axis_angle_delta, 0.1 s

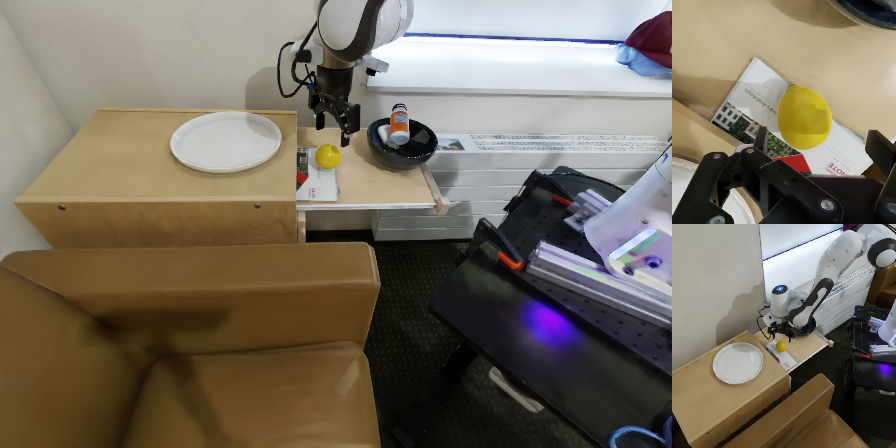R 584 141 246, -2 -1 -100, -100 7 2, 84. Camera 107 619 654, 47 -51 -72, -69 -72 6

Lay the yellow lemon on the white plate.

position: 0.6 0.0 -4.5; rotation: 0.25 -0.96 -0.12 1.2
